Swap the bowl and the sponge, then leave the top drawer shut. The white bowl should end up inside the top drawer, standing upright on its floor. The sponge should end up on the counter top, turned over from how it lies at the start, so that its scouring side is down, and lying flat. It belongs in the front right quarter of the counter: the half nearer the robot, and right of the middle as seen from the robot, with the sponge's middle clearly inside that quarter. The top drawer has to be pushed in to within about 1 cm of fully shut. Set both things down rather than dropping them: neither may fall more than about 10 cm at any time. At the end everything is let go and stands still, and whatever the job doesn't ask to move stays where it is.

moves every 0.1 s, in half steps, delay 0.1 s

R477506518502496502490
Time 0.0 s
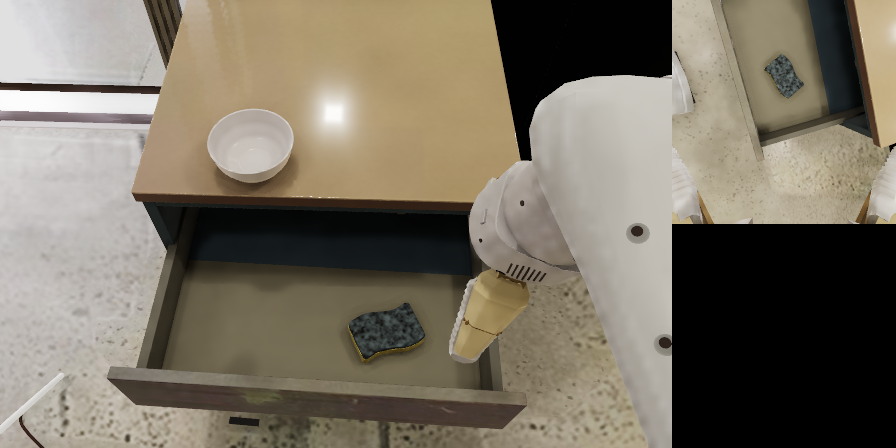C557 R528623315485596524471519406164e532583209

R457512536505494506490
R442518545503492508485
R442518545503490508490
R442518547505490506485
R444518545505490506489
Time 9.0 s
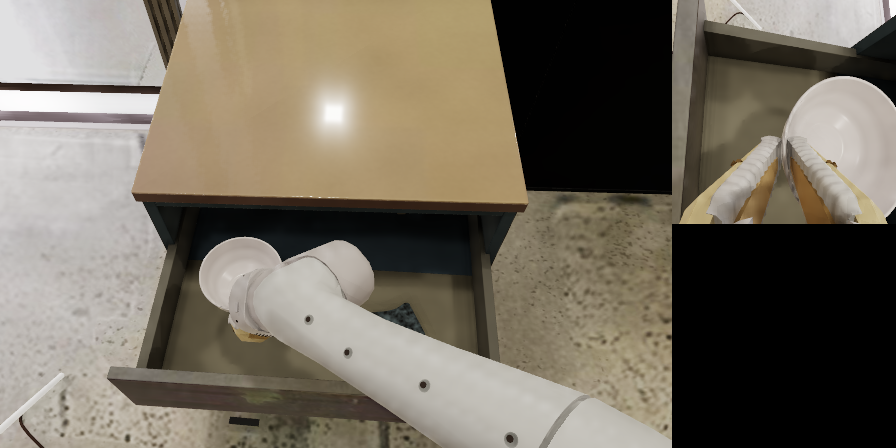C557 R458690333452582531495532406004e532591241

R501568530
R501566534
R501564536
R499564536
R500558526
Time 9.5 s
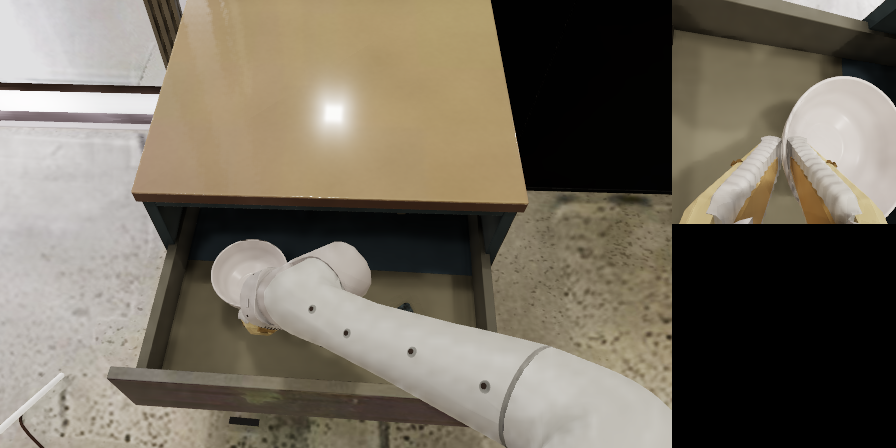C557 R459705342452582531495532405004e531597254

R499552516
R501544508
R500540500
R500526496498500498540
R500512496498498498540
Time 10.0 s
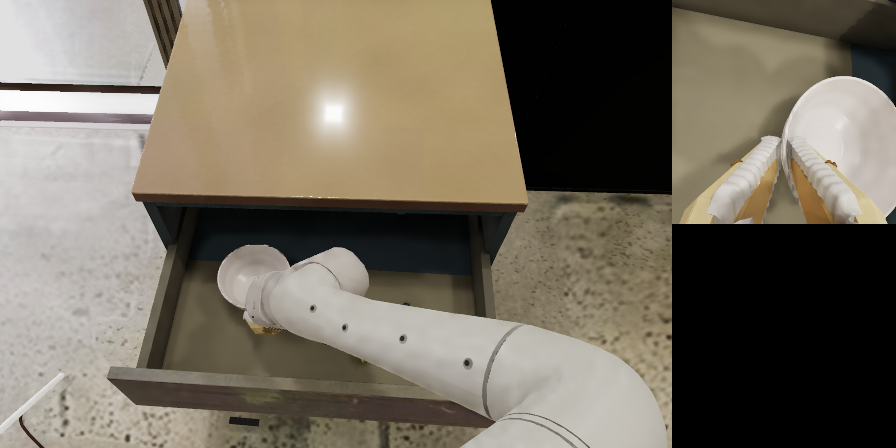C557 R458714345453583530494532405013e531600262

R500506498500498500531
R502506496498500500512
R511474489
R519442484
R523418490
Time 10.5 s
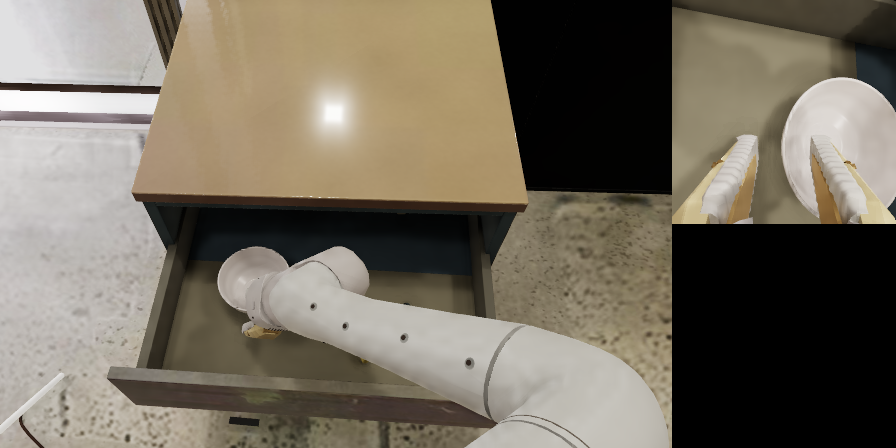C557 R460709343452583529495530405045e531599259

R523418488
R515450493
R506482499
hold
hold
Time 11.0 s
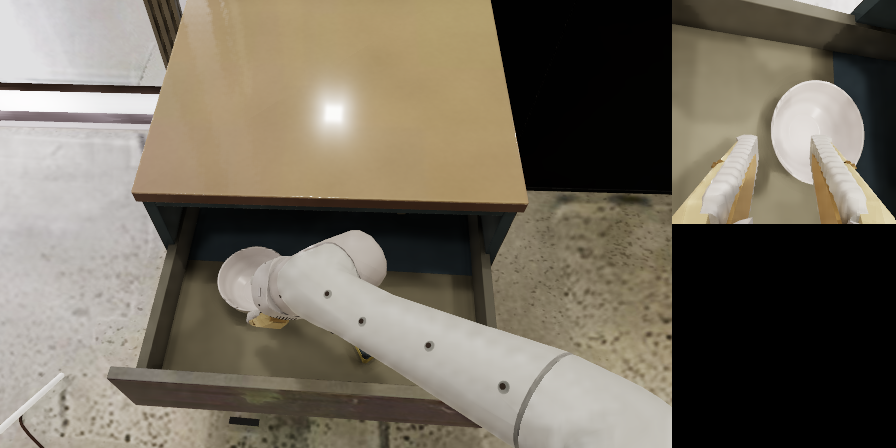C557 R463699342452583530495531405045e534596249

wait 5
R528496496498512502500
R553492491494524505500
R569488490492530505500
R570488492492530505500
R570488492493530507500
R569488490493530507500
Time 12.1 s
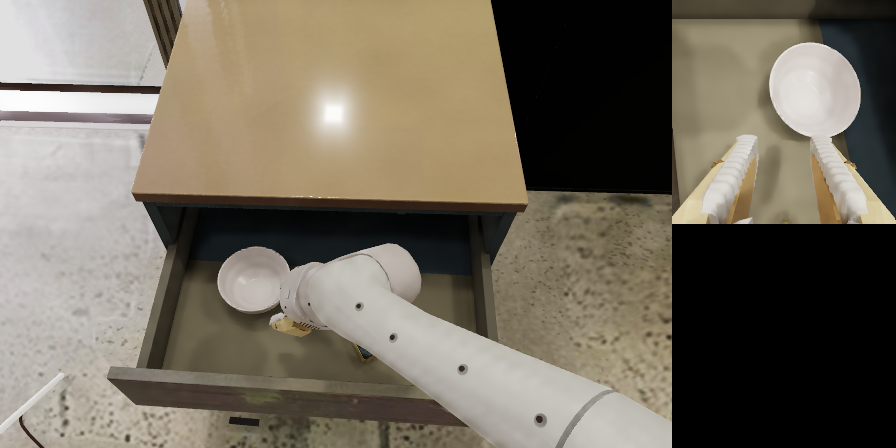C557 R476697339456583534471523407045e536593241

R571494490492532505510
R572498492492532505510
R572502492492530505519
R571506490492530505514
R569512490492530505526
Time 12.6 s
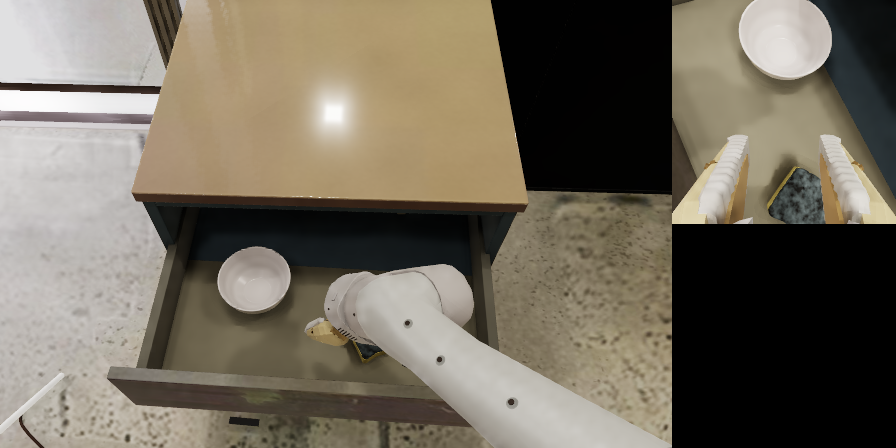C557 R493697337461584539447514417066e538591233

R569516490492530505520
R567520490493530507534
R565522490495528507525
R541516492496516502513
R536516493496516502525
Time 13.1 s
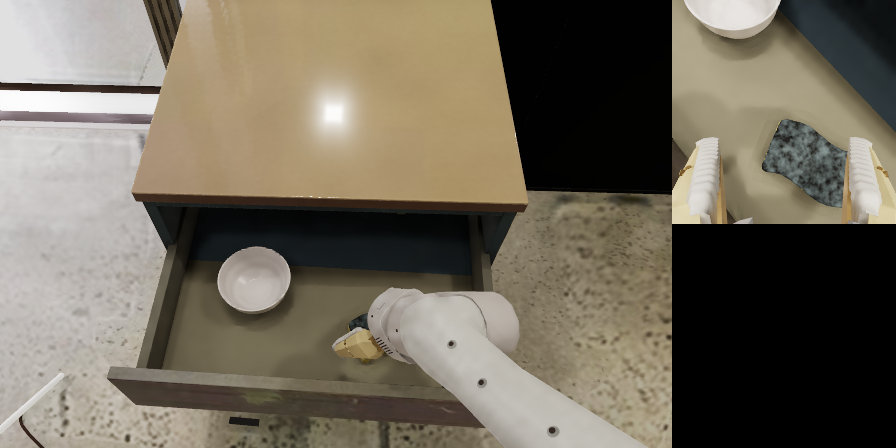C557 R507701334467584543429507430108e539591229

R538516495494518503524
R543518492494518503514
R526512496498510500500
R522510496498508500524
R522508498498508502524
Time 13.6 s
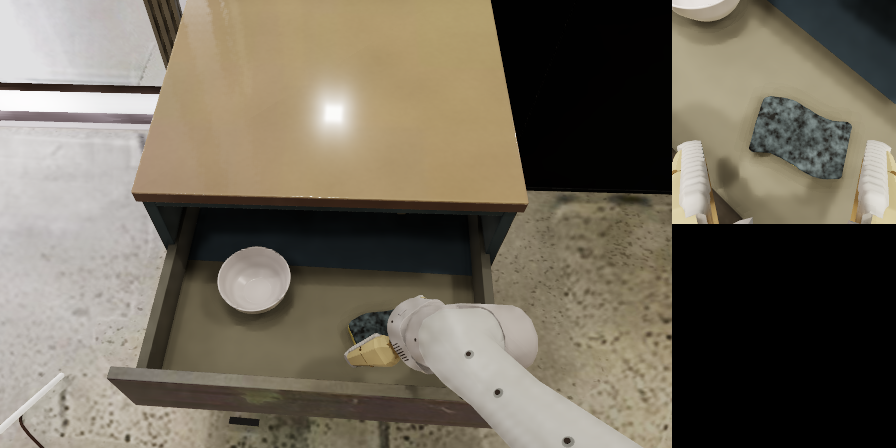C557 R514704333470585543421504438142e540591228

R522508498498510502514
R520508498498508502500
R516506497498506500500
R514506499
R514504499498504500500
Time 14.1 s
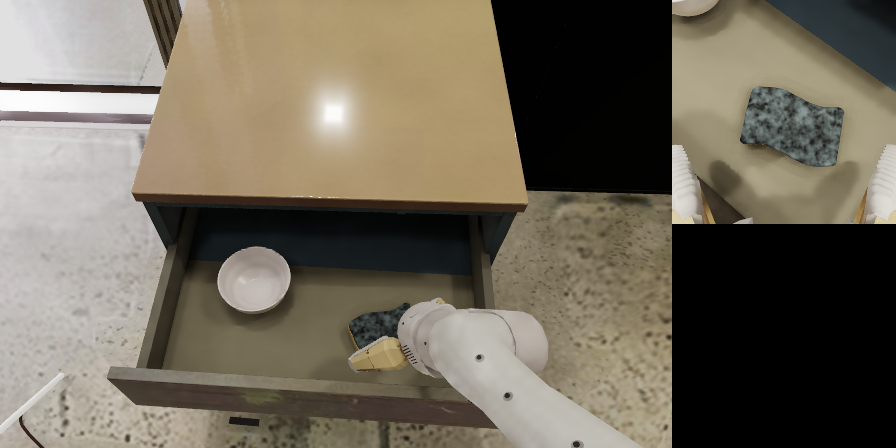C557 R517705333471585544418501443155e541591228

R512504499498506500500
R512504499498506500500
R508504499
R504502500
hold
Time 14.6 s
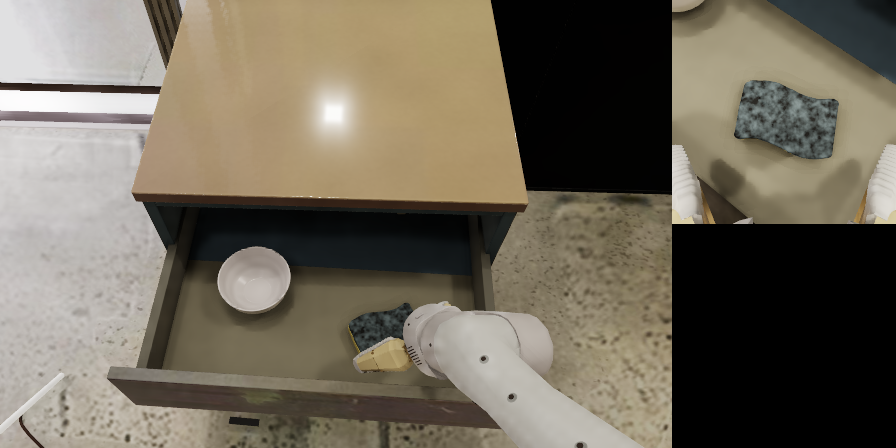C557 R519706332472586543416500446155e541592230

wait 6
R495524510
R488548521
R480560522
R480558522
R484550520500500500460
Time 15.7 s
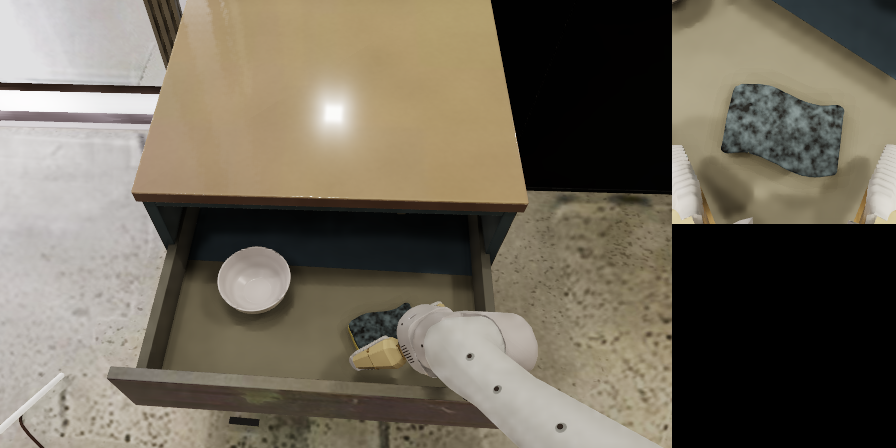C557 R518715336473585544416501446155e541594236

R483544518500500500460
R491524509498500500460
R494510503498500500460
R500502500500500500460
R500502500500500500460
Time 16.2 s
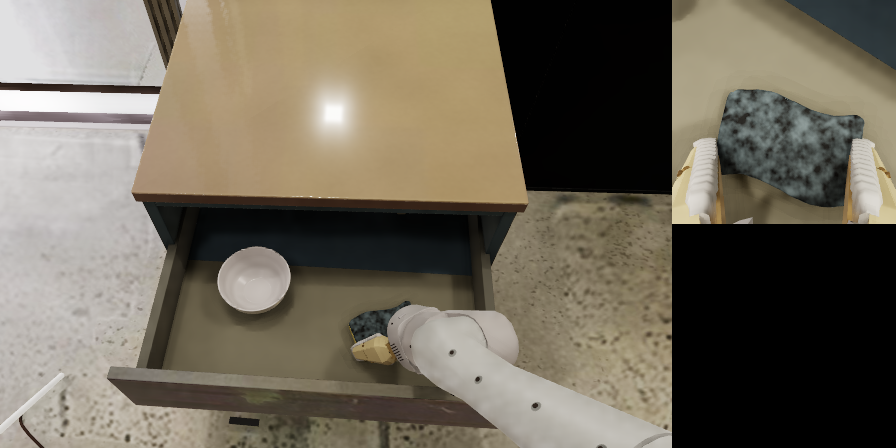C557 R515721339473585544416501446110e540596244

R500502498500498500460
R498502498500498500460
R505470490498500500460
R510438481
R515412483
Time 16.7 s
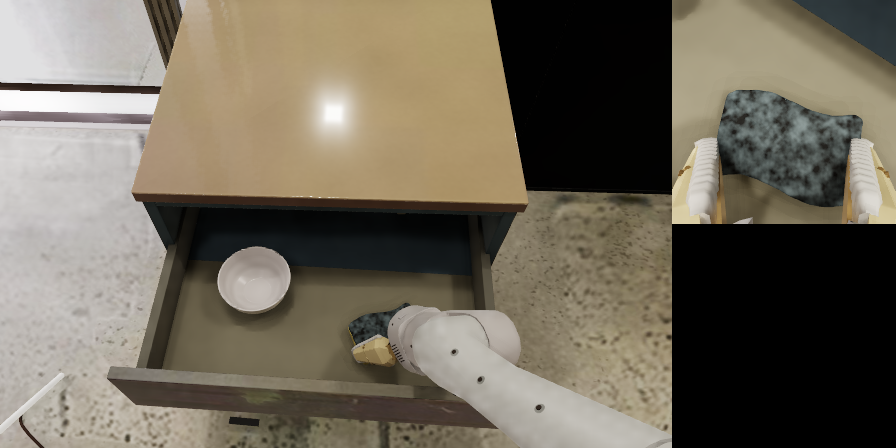C557 R516717337472586542416500446109e541595240

R515410485
R509442493
R504474502
R498492502
R498494502
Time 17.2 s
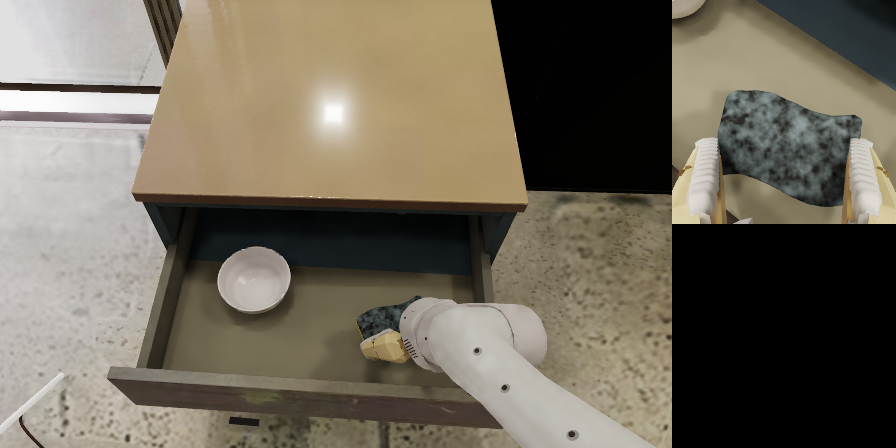C557 R518706335473586543416500446108e540591230

R498496502
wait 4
R502488500511490493490
R502476500521478486490
R506470497525474484490
R506470499525476484490
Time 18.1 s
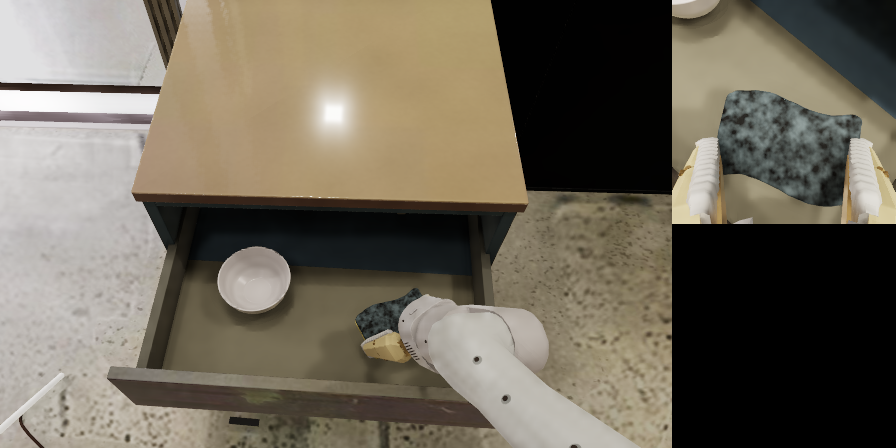C557 R518701335473582550425514436108e540590226

R508472497525476484490
R506470497524476482490
R508466497523478482490
R506462499522478480490
R508458501524480478490
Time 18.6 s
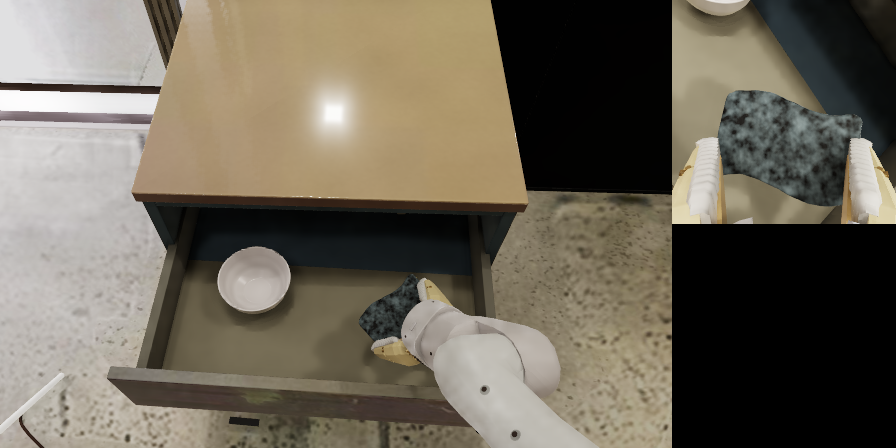C557 R519693335473574561444540427107e539589217

R506456499524480476490
R506450497522480476490
R508446497522480474490
R510442499524482472490
R508440499524484472490
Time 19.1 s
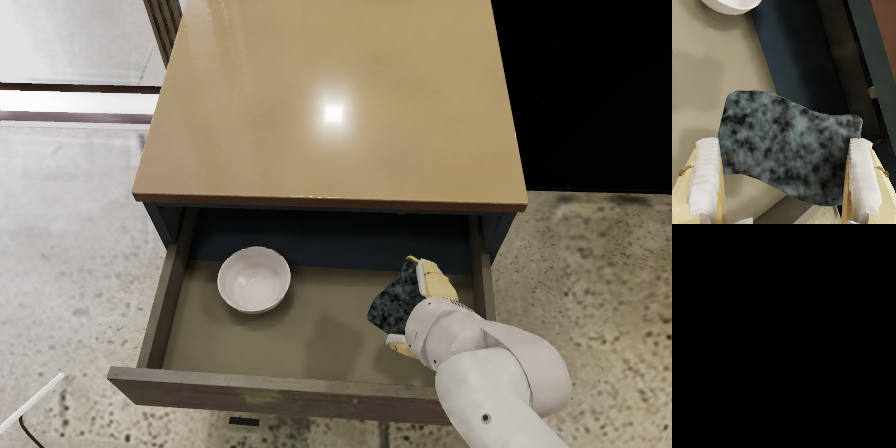C557 R521680336477566572470565430107e535586208

R506440499522484472490
R508440499522484472490
R510440499522486472490
R508440497522486472490
R506438499524484472490
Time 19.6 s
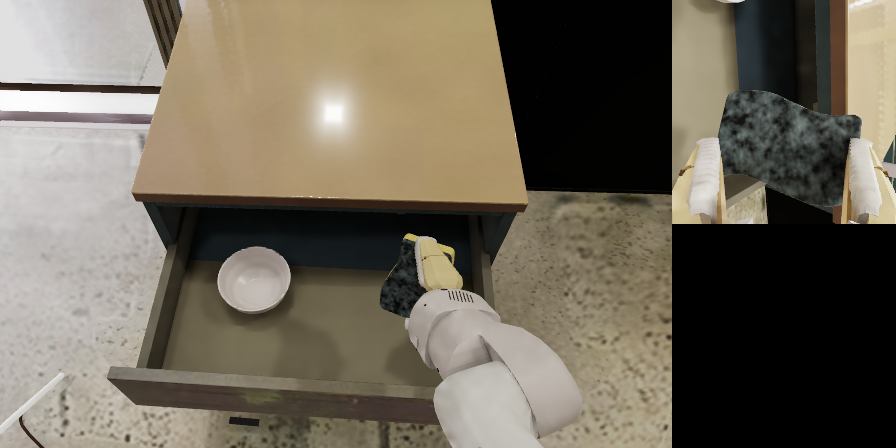C557 R522667336482557580496581441107e530583199

R508440501523484470490
R512446503521486470490
R511448507519488470490
R509452515519488470490
R508458519519490470490
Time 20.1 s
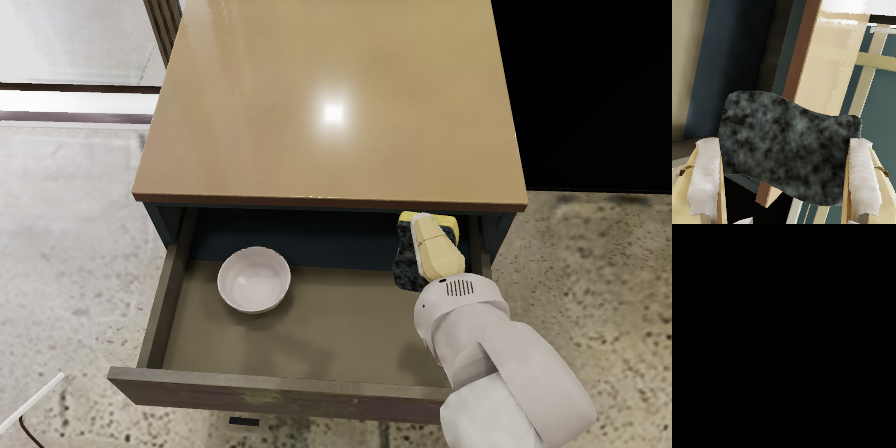C557 R523651338484544588530587462107e528583193

R512472527519492468490
R519478530517494468490
R519486536515496471490
R512488543515496469490
R509496551515496469490
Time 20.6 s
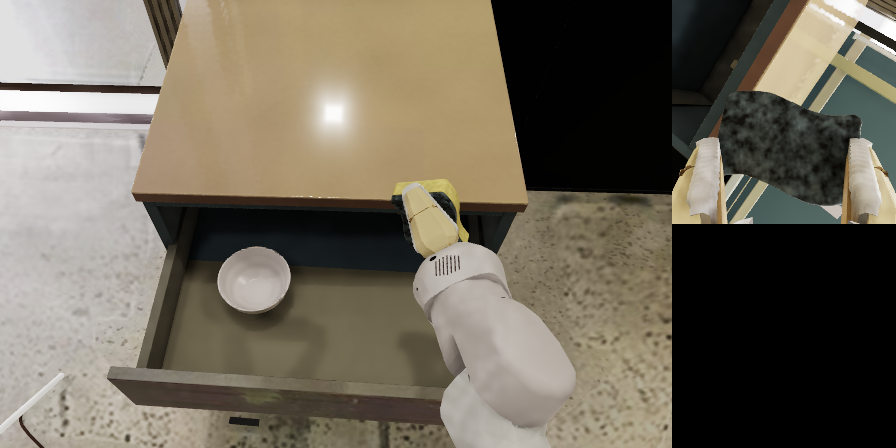C557 R525644346489535593557579477107e535588194

R509502555515496469490
R507506558513498469490
R505506560513498467490
R499504562513496467490
R499504562513496467490
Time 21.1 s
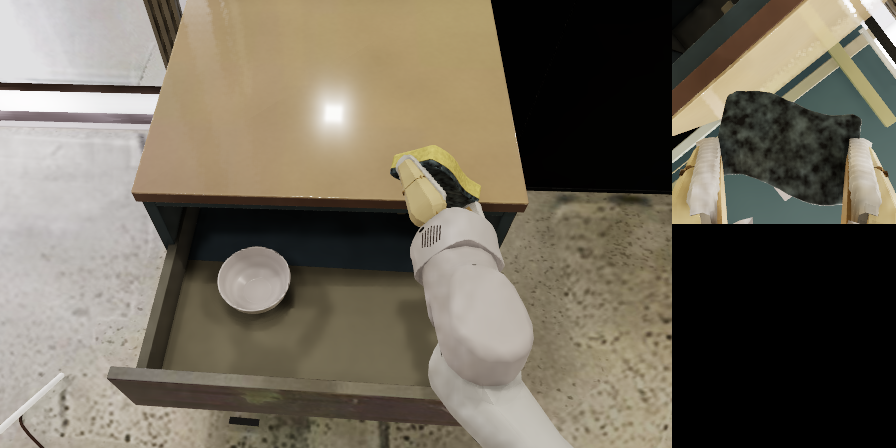C557 R528642361497522597582557489107e547598208

R501506562515496465490
R505508562515498465490
R505510562513498467490
R503508562513498467490
R505512562513498465490
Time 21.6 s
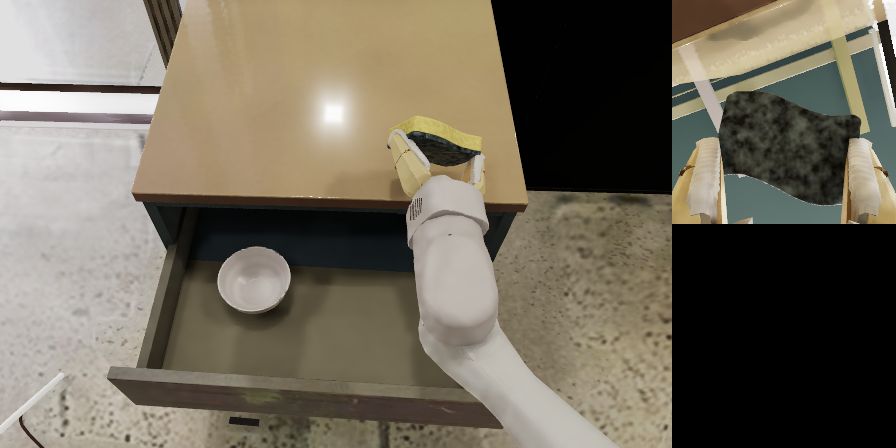C557 R529641377501509600596528497107e554606223

R503516560511498465490
R501514538506500481490
R500524528505500488490
R502528526505502484490
R500536524503502486490
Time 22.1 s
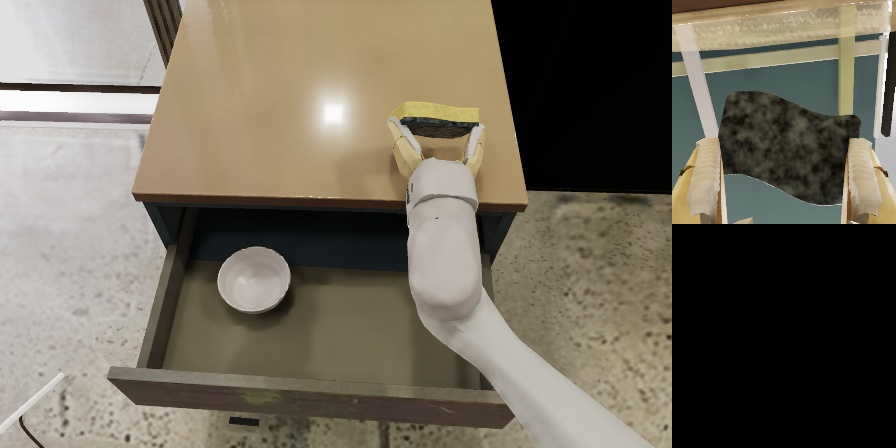C557 R530645386502501600600507498107e557613234

R498526520503502488490
R501520514501502492490
R501518508
R502518504
R502518504
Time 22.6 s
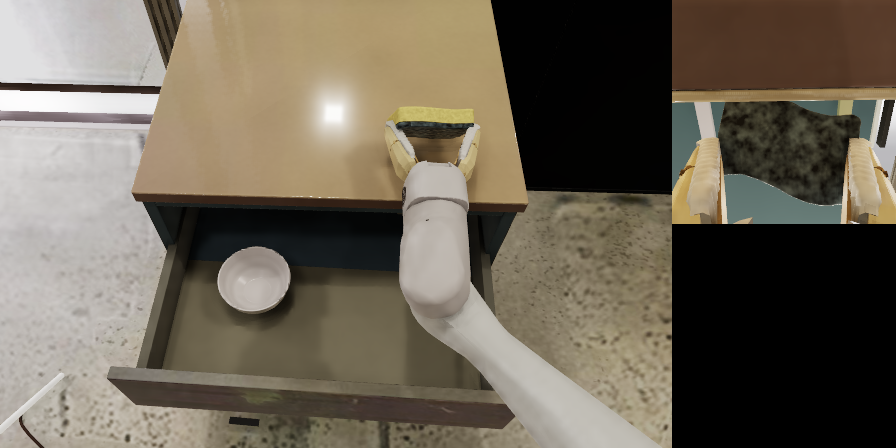C557 R530649389503499600600501497107e559616239

R500516502
R500516502500500498490
R498516502
R498516502
R500512502500500500540
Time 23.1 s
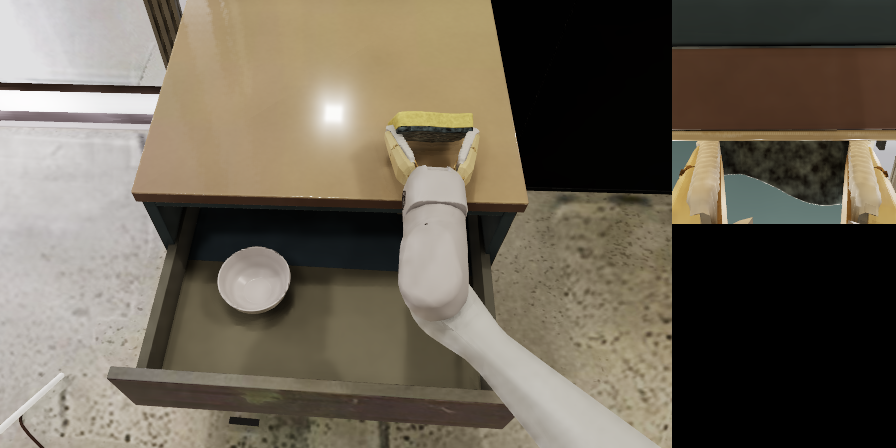C557 R530651389503499600600500497107e559618240

R500510502500500500540
R498508500500500500540
R498506500500500500532
R498504500500498500517
R498504500500498500508
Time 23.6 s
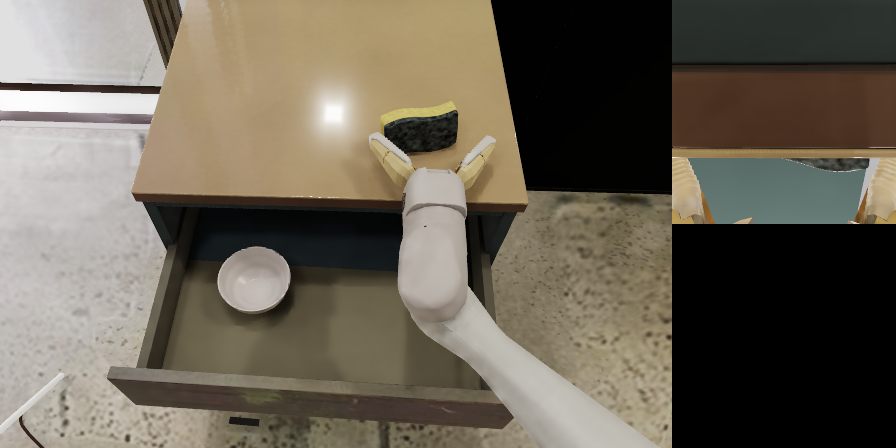C557 R530652390503498600600500497163e559618240

hold
hold
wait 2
R498502500484500499500
R494502503468500501500
R484486503466500499500
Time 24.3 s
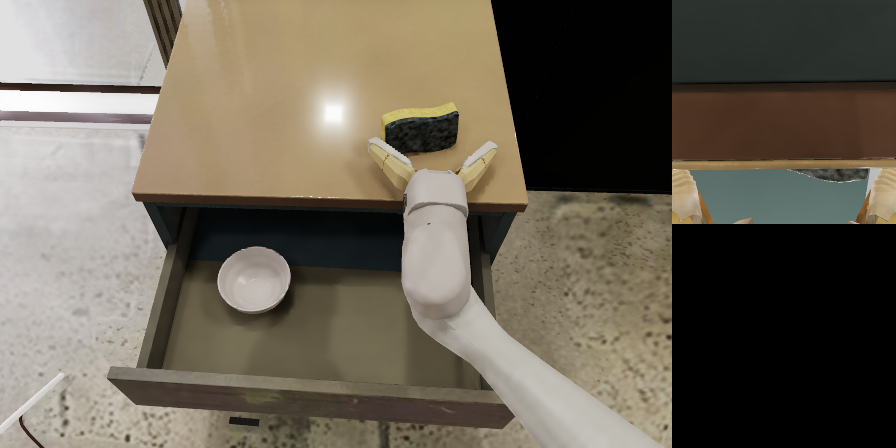C557 R531655389503512599600501497164e556613240

R482482504466500499500
R482484506466498497500
R482482506466498497500
R483482508466496499500
R481482508468492499500
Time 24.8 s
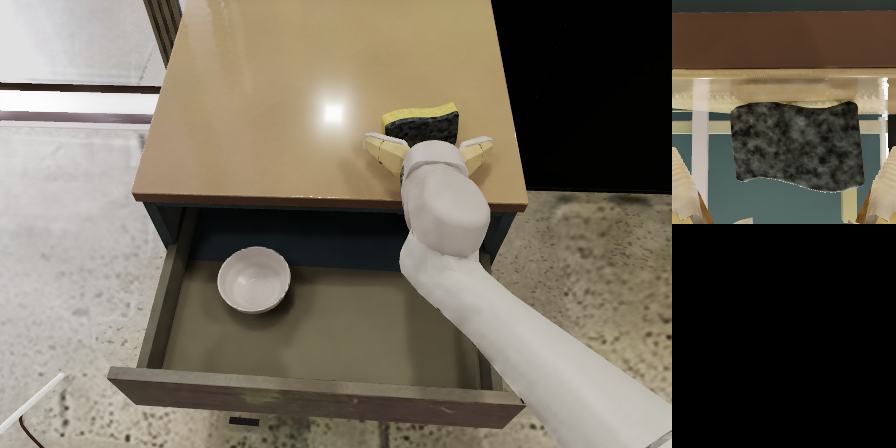C557 R528655390502545589600500497164e542597241

R487484509468488499500
R491488509468484499500
R493492509470482499500
R495500508472480498500
R497502508476482498500
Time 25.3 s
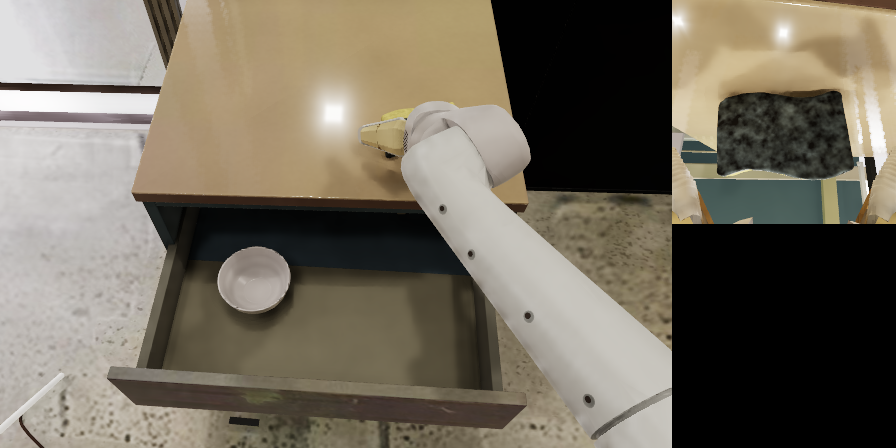C557 R526653391491569572599499513164e537596248

R499502506478486498500
R499502506484490499460
R497502506488492501460
R498502502494496501460
R498500504500498500460
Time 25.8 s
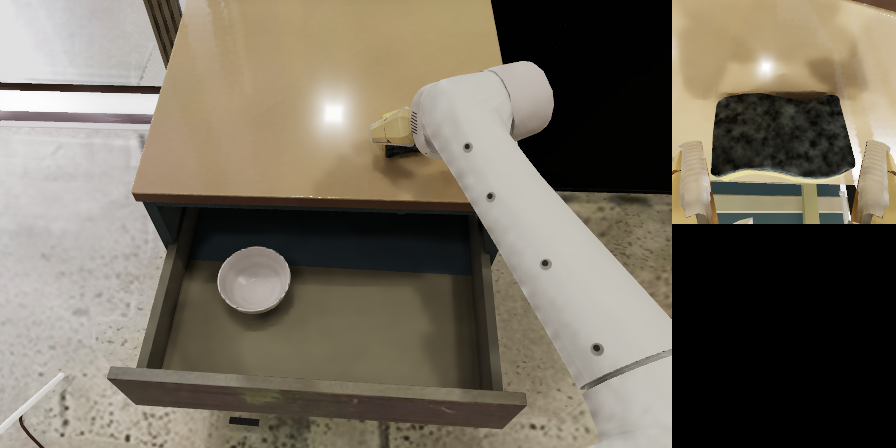C557 R526654391486578561598500521125e538600255

R498500502500500500460
R498500500500500500460
R498500500500500500460
R498500500500500498460
R500488502512508501460
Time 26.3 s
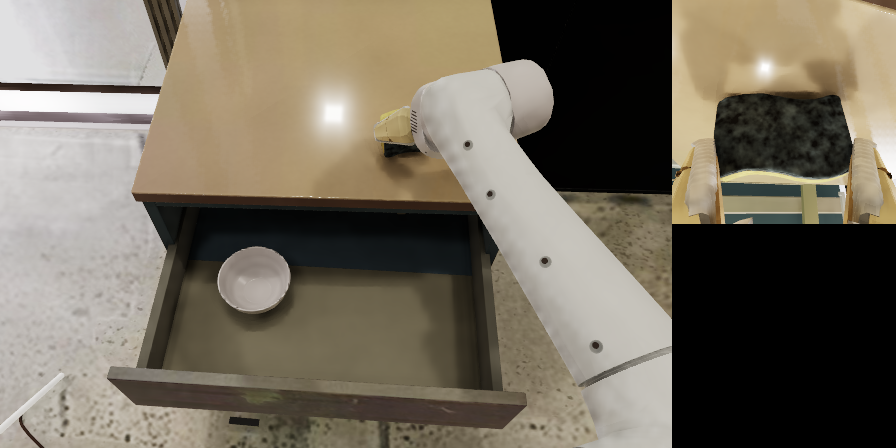C557 R526654392487578561598500521113e538599254

R500476502524516504490
R503478494530518503490
R503486490530516501490
R503494488530516499490
R501492490530516501490
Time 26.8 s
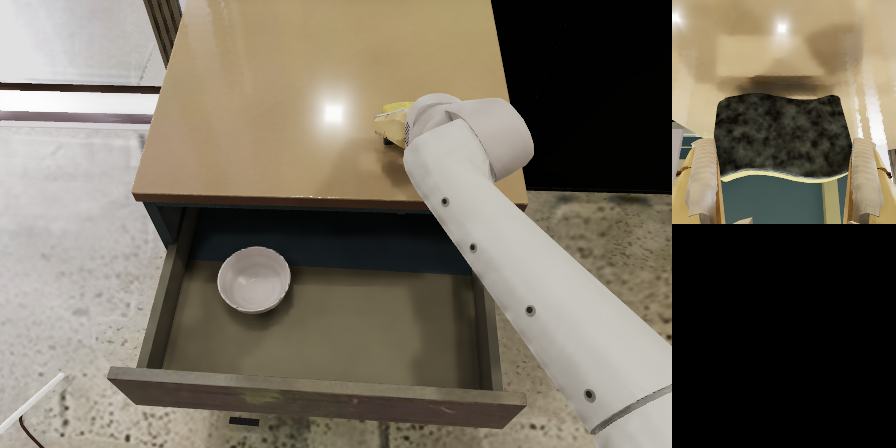C557 R527651392496559581600500505113e537595245

R499494490532512499490
R499496492532510499490
R495502490534504499490
R499504492534500499490
R505512492534500499490
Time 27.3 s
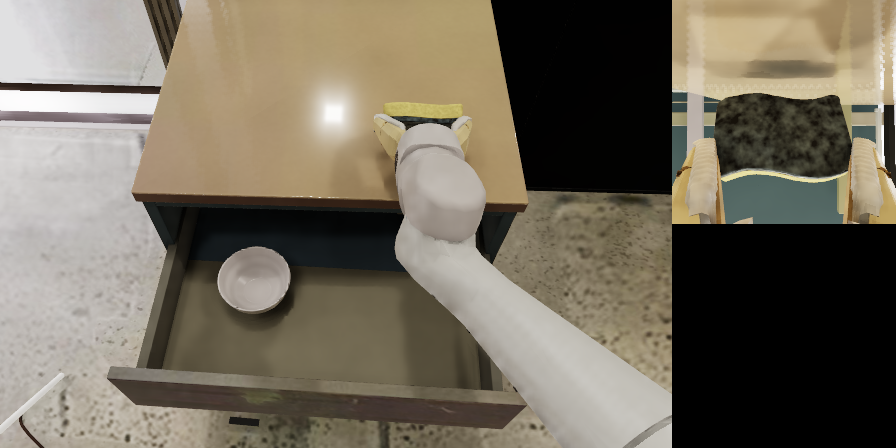C557 R526649391502531595600500498112e540595240

R509514489534500499490
R511516489532500501490
R511516491532502501490
R508516495518502502490
R504516498
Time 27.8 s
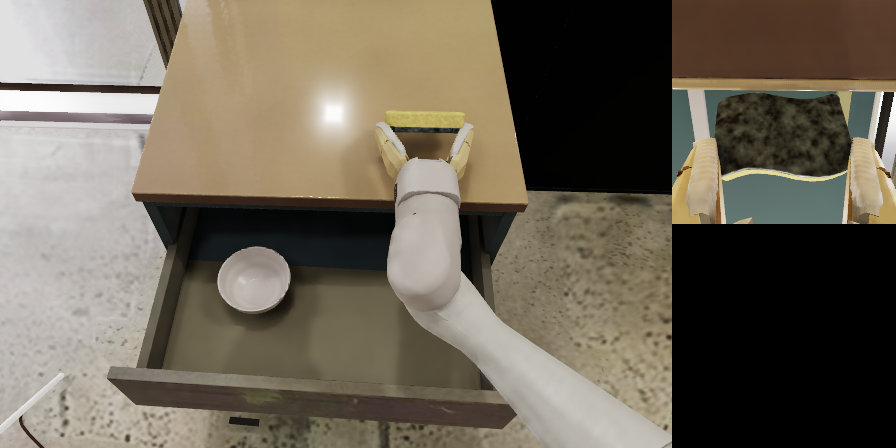C557 R527650389503505600600499497111e551606240

hold
hold
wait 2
R500502500
R500506500
R500510500
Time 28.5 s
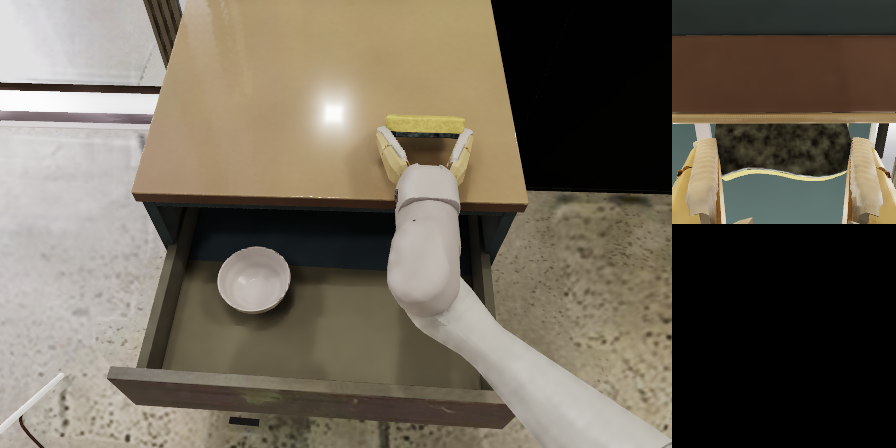C557 R528651389503504600600500497111e552608241

R500512500
R500514498
R500510498
R500506500500500500540
R500504500500500500540
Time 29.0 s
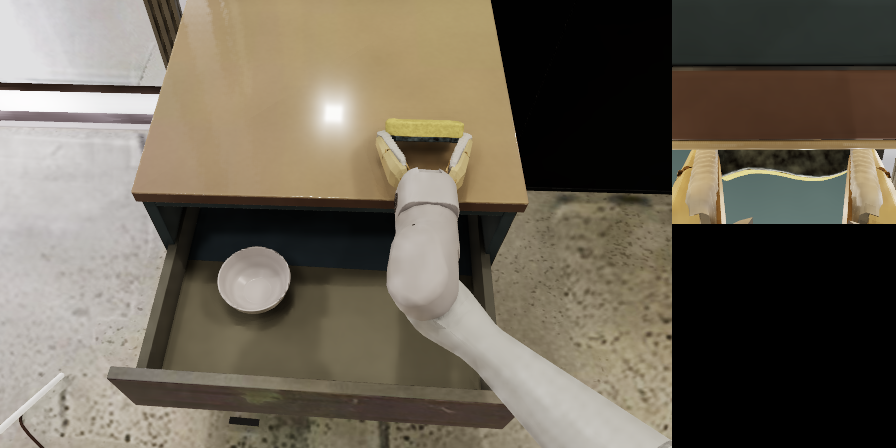C557 R528653389503504600600500497116e553609241

R500504500500500500540
R500502500500500500528
R498502498500500500513
R498500498500500500505
R500500500
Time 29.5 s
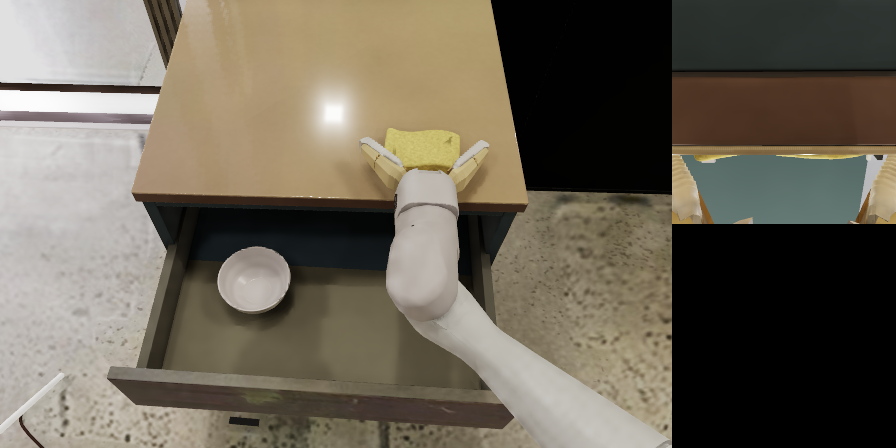C557 R527654389503504600600500497163e553609240

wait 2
R500496472
R499492442
R499490426498498498496
R499494426496498496500
R499496446
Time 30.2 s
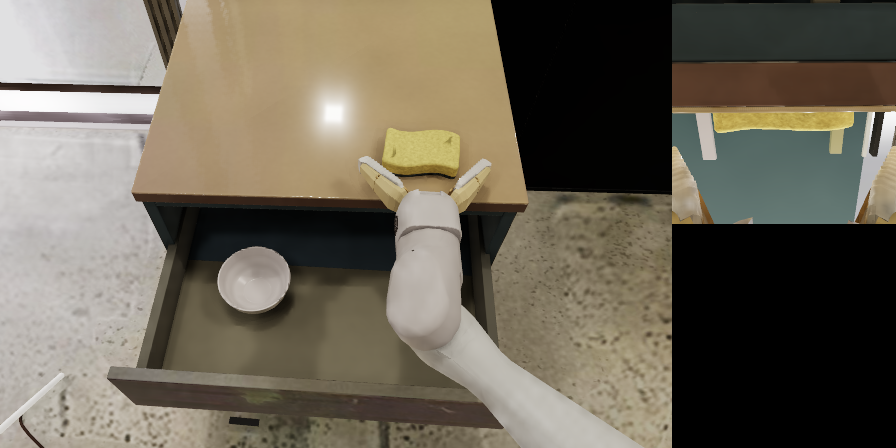C557 R527654376502506600600500498160e552605231

R495506446492494497479
R492518436484490497479
R498516430484490495488
R498514430484490495477
R498518430484490495478
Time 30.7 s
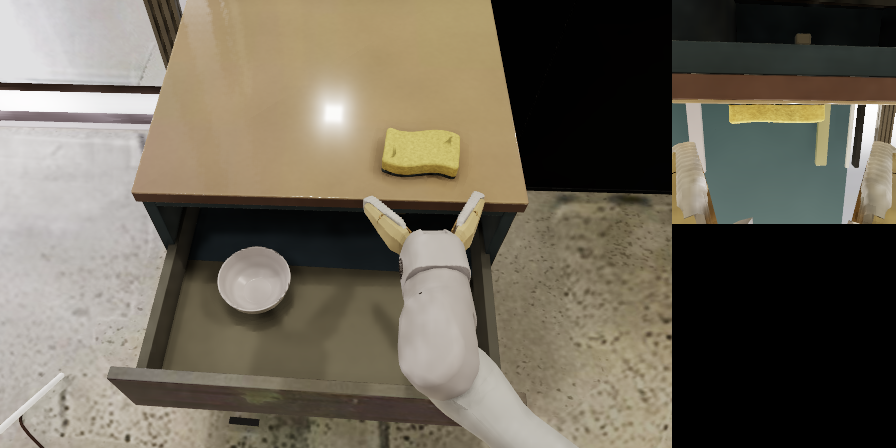C557 R525658361494518598600498507131e547597216

R498518432484490495488
R496520430484490495478
R496518430481490494479
R496518430481490494488
R500518432483490493477
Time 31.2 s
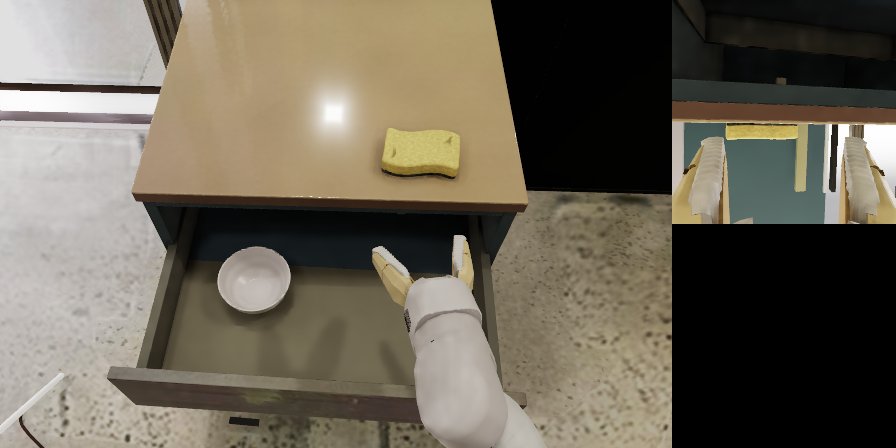C557 R523663343485535593598496518099e539591201

R502522430484490495478
R498520430484490495488
R498520430484490495477
R496520430484490495478
R496522432483490493488
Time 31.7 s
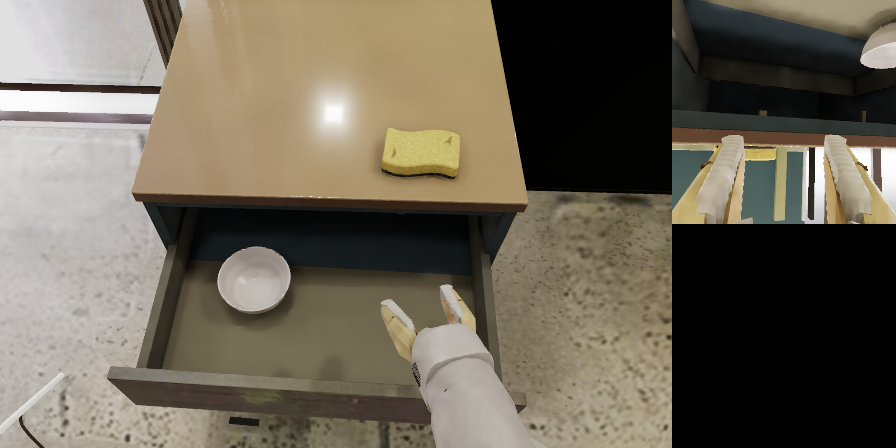C557 R522670326477549584596496528058e531587188

R496522432483490493477
R498520430482490496478
R498520430482490496488
R500524434483492493479
R500528434484492495480
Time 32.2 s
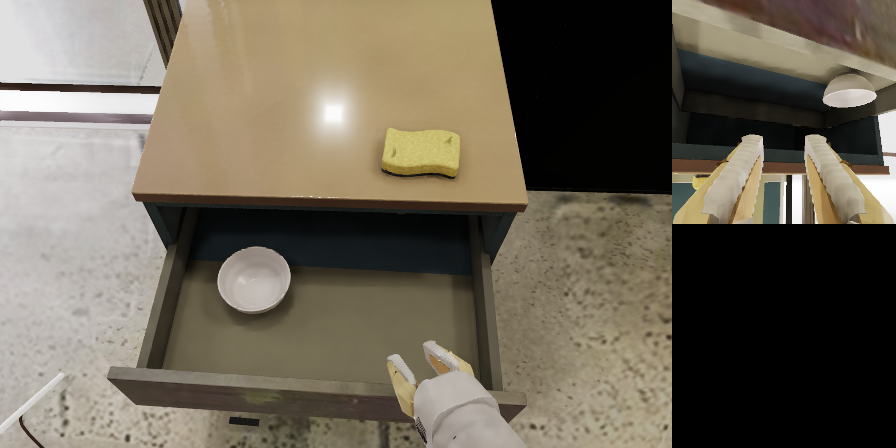C557 R520676308472563573593497538027e522584180

R498530434484490495488
R501540440486492495489
R499550448488494497490
R498552452488494497500
R499562466492496499496
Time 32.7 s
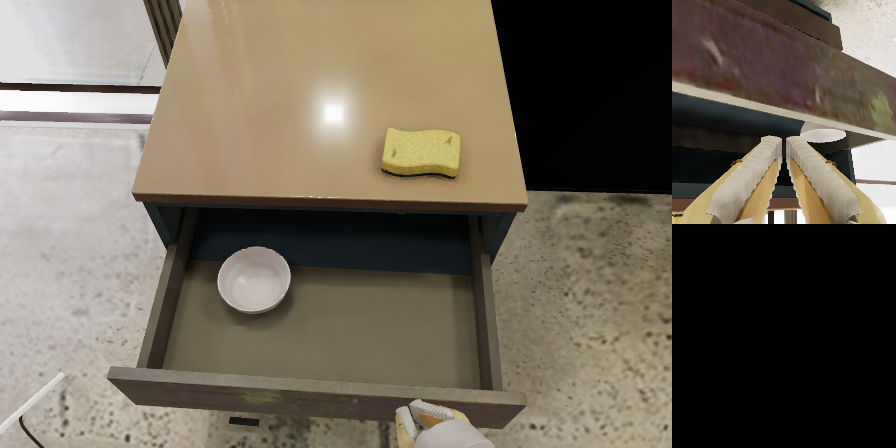C557 R519686294469572562590500544003e520584177

R500570480
R495574484
R496572498
R499572512
R497546512
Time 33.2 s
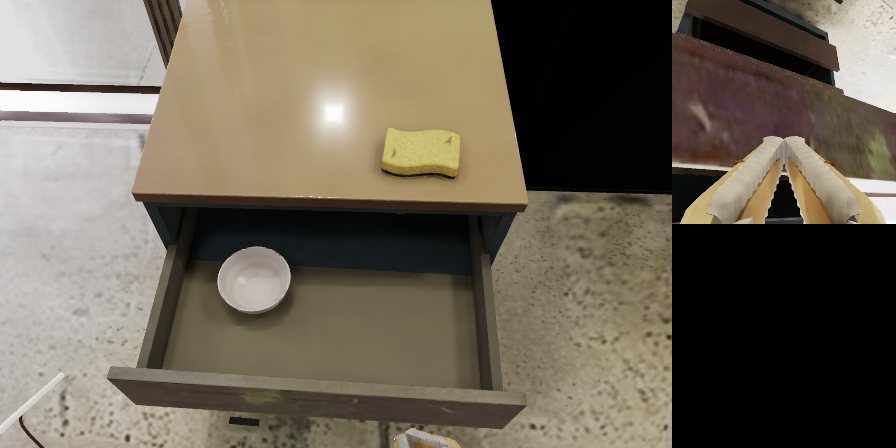C557 R520703293470573561590500544000e528586183

R496520520
R501504536
R499500536
R499498530
R500498526
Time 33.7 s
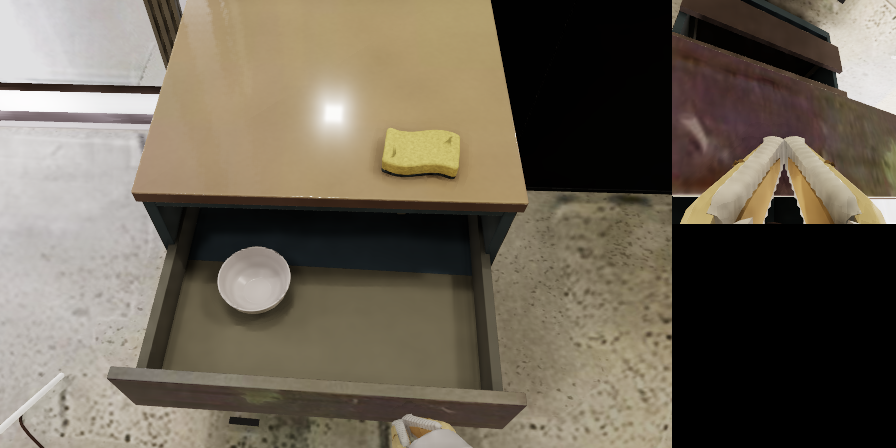C557 R520706298469573561589500545000e535588191

R500500528
R501500534
R501500538
R500496550
R501494558
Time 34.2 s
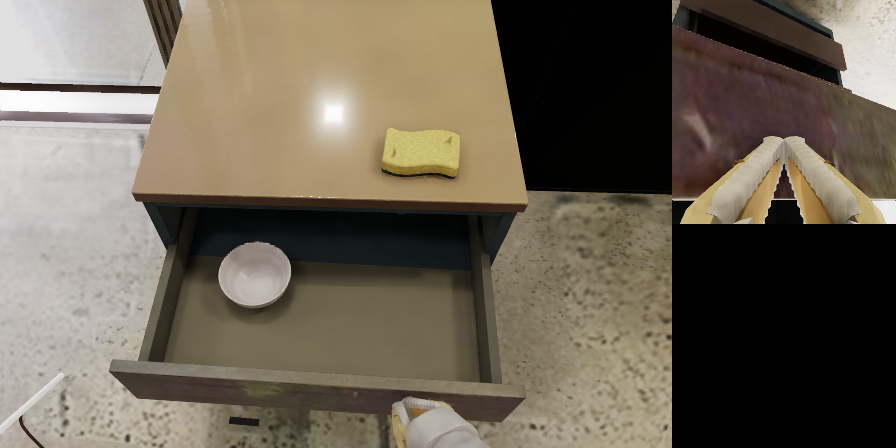C557 R520706306469574560589501545000e537588201

R500494566
R500494568
R500494570
R500496568
R500496568
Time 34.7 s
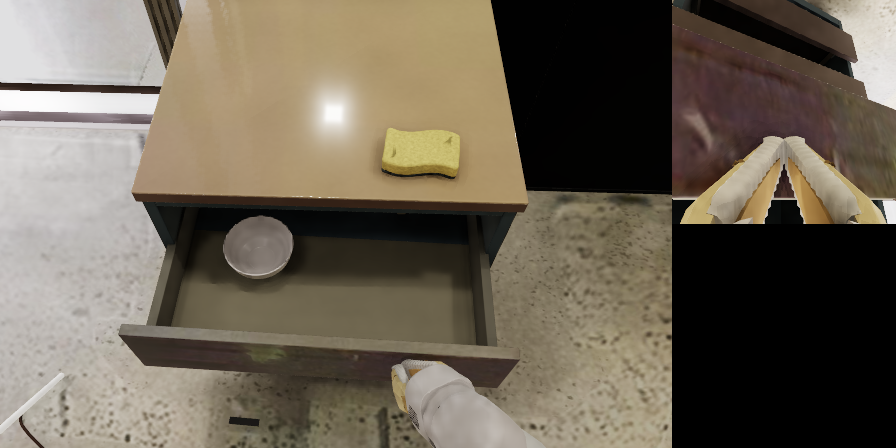C557 R521706321469574560589501545000e539588214

R502496568
R502496568
R500496568
R500496568
R500498568
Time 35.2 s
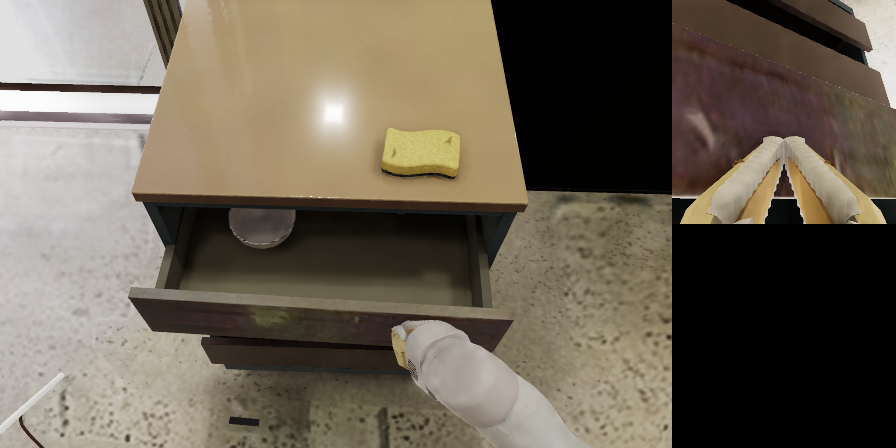C557 R521706336469574560589501545000e538589228

R500498566
R500498566
R500498542
R499498538
R501500536
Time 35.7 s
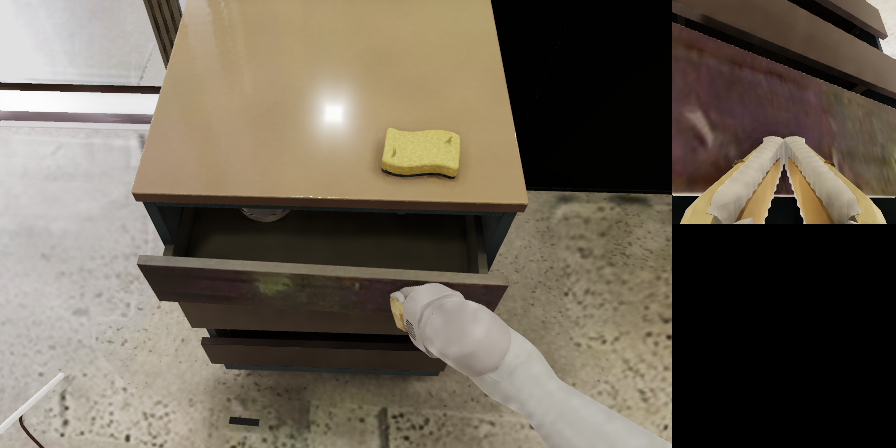C557 R522706348469573560589500545000e537591238

R499500538
R498498526
R498498520
R500500520
R500498524
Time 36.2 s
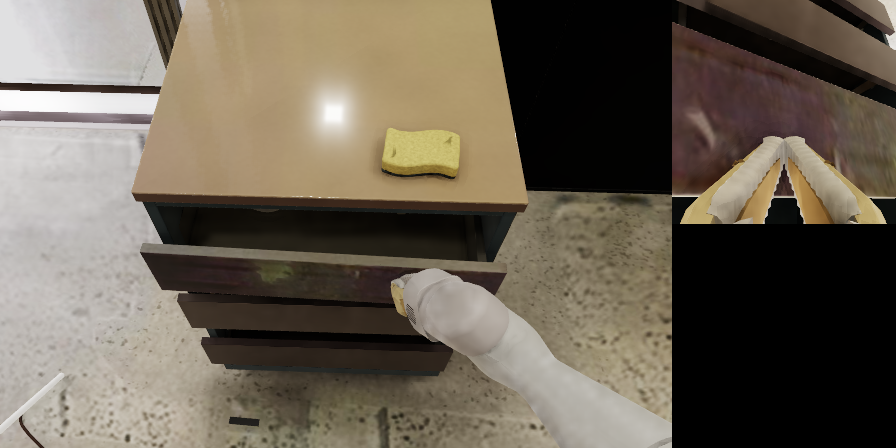C557 R522706354469573560589500545000e536592243

R499498516
R499498514
R499498514
R499498516
R499498514
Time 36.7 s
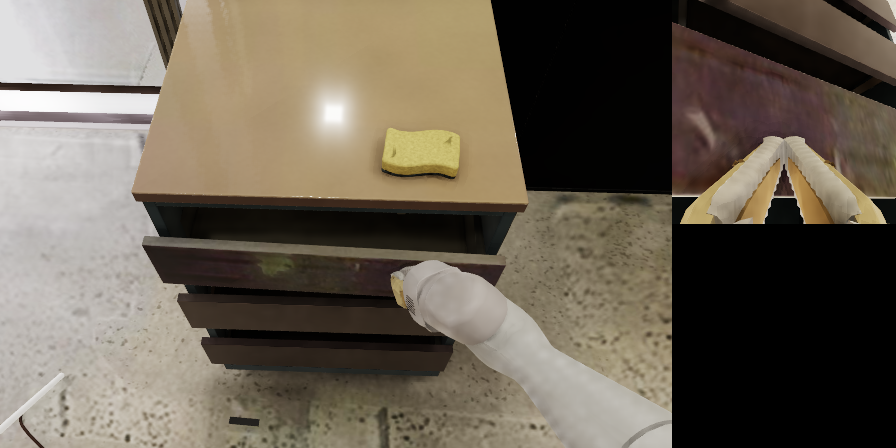C557 R522706357469573560589500545000e536593245

R499498514
R499498514
R499498510
R499498506
R498498504
